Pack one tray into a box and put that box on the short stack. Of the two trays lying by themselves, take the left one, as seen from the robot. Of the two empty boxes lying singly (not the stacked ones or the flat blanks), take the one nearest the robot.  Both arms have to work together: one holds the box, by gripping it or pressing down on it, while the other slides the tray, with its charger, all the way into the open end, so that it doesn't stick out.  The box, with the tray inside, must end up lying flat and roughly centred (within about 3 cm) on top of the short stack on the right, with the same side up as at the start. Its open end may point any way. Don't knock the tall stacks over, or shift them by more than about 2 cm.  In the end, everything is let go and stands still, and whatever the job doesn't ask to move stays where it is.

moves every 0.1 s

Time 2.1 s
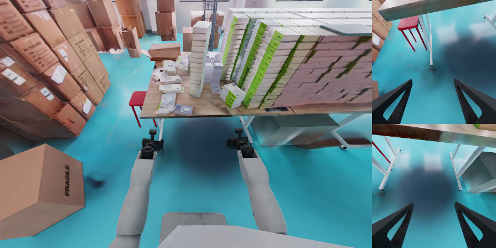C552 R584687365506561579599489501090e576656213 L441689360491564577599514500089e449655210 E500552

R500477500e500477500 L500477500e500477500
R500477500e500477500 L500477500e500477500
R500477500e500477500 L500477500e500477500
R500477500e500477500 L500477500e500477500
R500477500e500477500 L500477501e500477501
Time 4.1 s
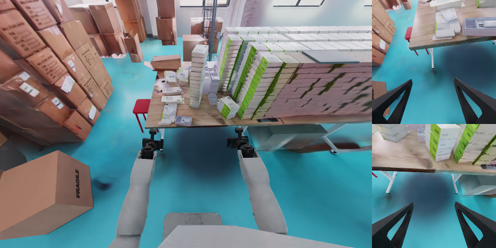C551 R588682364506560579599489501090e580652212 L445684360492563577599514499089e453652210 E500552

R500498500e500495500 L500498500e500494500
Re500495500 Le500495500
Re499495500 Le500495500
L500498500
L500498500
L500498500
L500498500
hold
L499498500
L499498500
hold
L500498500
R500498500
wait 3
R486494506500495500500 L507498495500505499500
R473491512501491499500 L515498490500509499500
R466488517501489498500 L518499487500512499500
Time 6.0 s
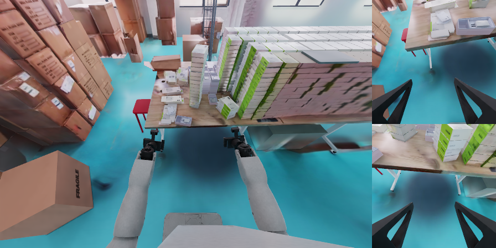C551 R580682366499561579599490509090e581652214 L449684359498564577599513492089e450651208 E500552

R483488513502493498500 L510501490500508499500
R485487512501493498500 L509500491500507499500
R478488512501491497500 L516498490500510499500
R468489513501488498500 L519497488500512498500
R480490510501493499500 L510499491500507499500
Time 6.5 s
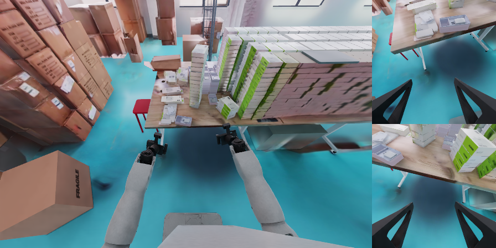C551 R566678371487561579596487525090e586651220 L456685354512564576597510476089e442650204 E500552

R483488510501493497500 L509500491500507499500
R476489510501490496500 L516498489500511499500
R468490510500487497500 L520498486500513499500
R468486511500488496500 L517499486500512499500
R469485510500488495500 L518499486500513498500
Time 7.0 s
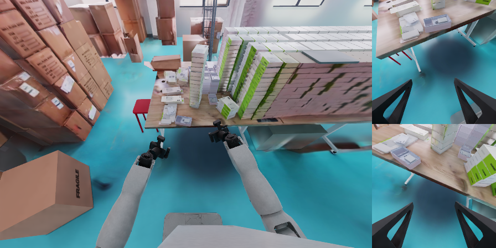C551 R550674374475562575588483543090e590649228 L465685348528563572591508459089e434647201 E500552

R473487508500489496500 L518499487500512498500
R474490507500488496500 L517498486500512499500
R471491505500487494500 L520498485500514498500
R477491505500489495500 L518498487500512498500
R476489504499489495500 L517499487501512499500
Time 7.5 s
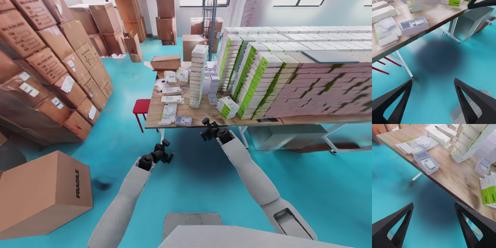C551 R534671375464565566575478562090e595646239 L474685341545562564580505440089e425645201 E500552

R473491502498486493500 L522498484501515498500
R482492503500490494500 L517498488500511499500
R484491503500491494500 L515498490500511499500
R480494500499488491500 L522496487501515498500
R473499493496484489500 L526496483501518498500
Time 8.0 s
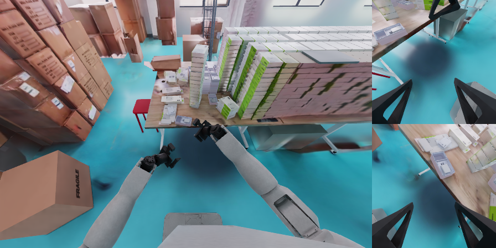C551 R521672372459574553555474579090e599641250 L486685333562559551562502422089e419642203 E500552

R478492498497485489500e504484531 L524498483500517498500
R484491500497486489500e504483531 L524498483500518498500
R487494499498488488500 L525498484501518498500
R490499495496488487500 L524497485501517498500
R494498496496488487500 L524498485501517498500
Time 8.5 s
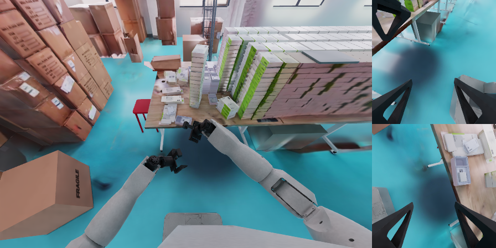C551 R511672367462584538530472591090e601634263 L499685324576556531538500408089e415640208 E500552

R501499497496489486500 L525497484501518498500
R505496500497490485500 L525498485501518498500
R508495500497492485500e502479525 L525497486501517498500
R510496499497493484500e499481523 L525497486501517498500
R506495502499496491500 L515496493501510499500
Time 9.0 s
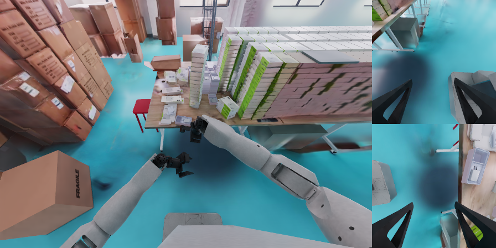C551 R513674363483595525505476597090e603624277 L513686314585553504505499400089e415640218 E500552

R506498499498496492500 L513497495501508499500
R510498499497497491500 L516498490500510499500
R510498498497496490500e498490511 L517498489500512499500
R508493505500498494500e496497503 L512496496501507498500
R505495504500499496500 L509496499501505499500
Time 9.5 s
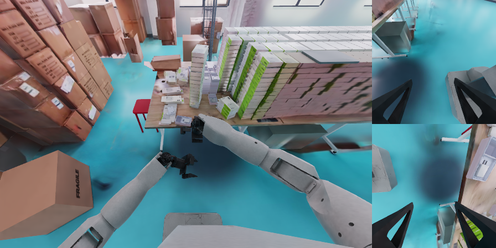C551 R518675363495598520498480598090e603620281 L519686310585551492491500400089e417641223 E500552

R503499498498498495500 L508498496500505499500
R504499497499498495500 L509498495500506499500
R505495502500499496500e496500500 L510497495501505499500
R506495503500499496500e495502498 L509497496501505499500
R502497500500499497500 L507497496500505499500
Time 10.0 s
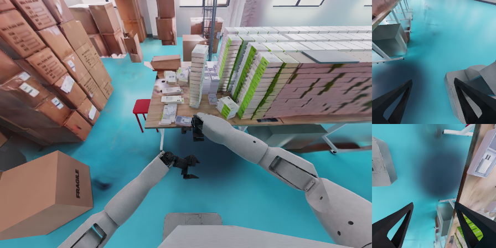C551 R520674363503598519495481598090e602619283 L522686307585550485483500401089e418641225 E500552

R501501495498498496500 L507498497500504500500
R503500497498499497500 L507497498501503500500
R502496503e497500500 L505498498
R501493505e497501499 L502498499
R499497502 L501498499
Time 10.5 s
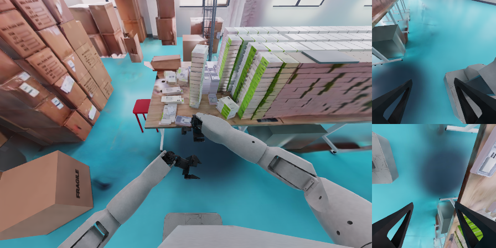C551 R521674362505598517494483598090e601619283 L524686307585550483480500402089e419642226 E500552

R498500498 L501498499
R498500497 L501498499
L501498499
L501498499
L501498499
L501498500
L500498500
L500498500
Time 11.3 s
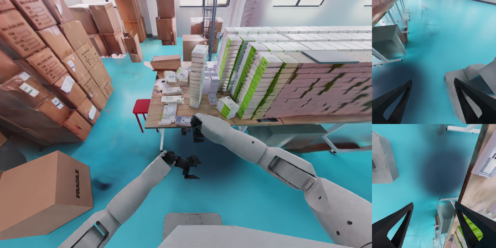C551 R521674362505598516494484598090e601620283 L524686306585550483479501402089e419642226 E500552

hold
L500498500
hold
B504502500
L500498501 B509504500
B513506500
B517507500
R500498501 B518508500
B518508500
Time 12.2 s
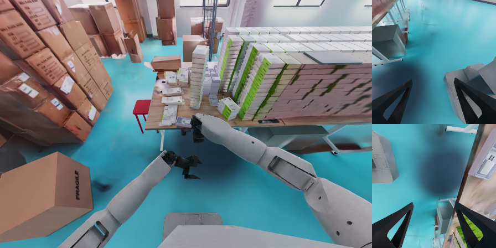C551 R518672361506599516495484599090e596617281 L520683306584550481478501402089e414639227 E500552

R500498501 B518508500
R500498501 B518509500
R500498501 B518509500
R500498500 B518509500
R500498500 B518508500
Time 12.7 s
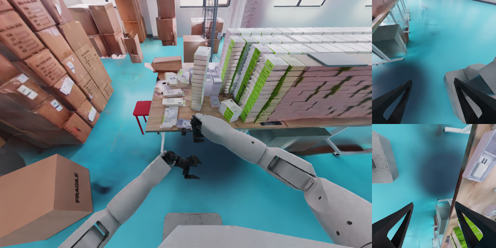C552 R521675361506599516494484599090e600620282 L524686306585550482479501402089e419642226 E500552

R500498500 B518508500
R500498500 B518508500
R500498500 B518508500
R500498500 B518508500
B518508500
